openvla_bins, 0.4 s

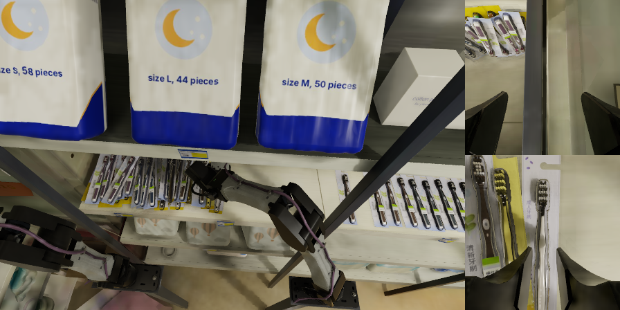R -45 102 974, 9 -20 98, 99 9 -8, 28. L -600 161 719, 2 8 100, -100 -7 3, 87. Camera 912, 2 -55 -84

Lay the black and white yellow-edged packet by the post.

127 131 134 128 128 128 83 128 128 128 128 128 128 255
